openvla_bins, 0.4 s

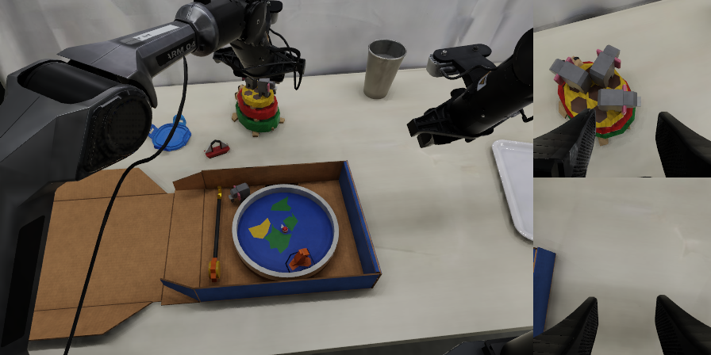R 277 -68 541, -7 26 96, 98 -18 12, 41. L -2 -203 660, 16 7 98, 97 18 -18, 44. Camera 548, -2 -63 -78

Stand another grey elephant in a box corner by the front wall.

128 128 128 128 128 128 107 128 128 128 128 128 128 115
